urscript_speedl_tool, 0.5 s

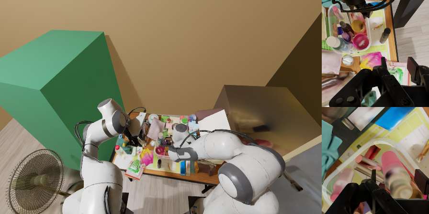R 133 1024 441, 0 100 0, -73 0 -68, 63. L -103 771 392, 42 90 -11, -25 0 -97, 39. Camera 1123, 1 75 66, 100 -2 0

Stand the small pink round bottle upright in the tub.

speedl(in_tool([0.000, 0.000, -0.001, 0.00, 0.00, 0.00]), a=5) # right
rq_move(73) # right
speedl(in_tool([0.000, 0.000, 0.000, 0.00, 0.00, 0.00]), a=5) # left
rq_move(140) # left
